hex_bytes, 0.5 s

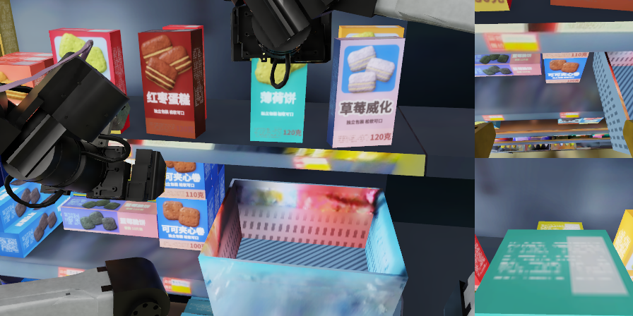R 58 80 620, 9 22 97, 100 -3 -8, 69. L -164 251 548, 19 53 83, 98 -4 -20, 94. Camera 479, 0 38 93, 100 1 0

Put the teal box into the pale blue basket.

73B7335589A285D84C578800800800800800800000
